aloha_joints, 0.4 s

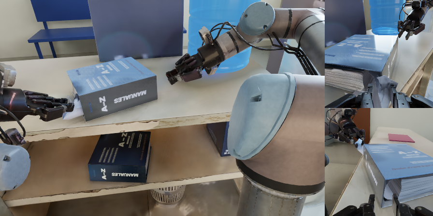R joints 72 -78 73 -53 -33 50, 574 -114 447, -2 89 -46, 100 5 5, 32. L joints 76 -112 125 -161 -120 -159, 456 195 446, 60 -65 -46, -76 -65 -6, 31. Camera -89 -10 774, 83 -9 -55, -12 -99 -3
[1.335, -1.962, 2.187, -2.818, -2.097, -2.769, 0.35, 1.258, -1.353, 1.280, -0.928, -0.570, 0.876, 0.36]

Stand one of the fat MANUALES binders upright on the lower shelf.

[1.333, -1.955, 2.195, -2.850, -2.100, -2.819, 0.35, 1.263, -1.345, 1.277, -0.925, -0.551, 0.903, 0.36]
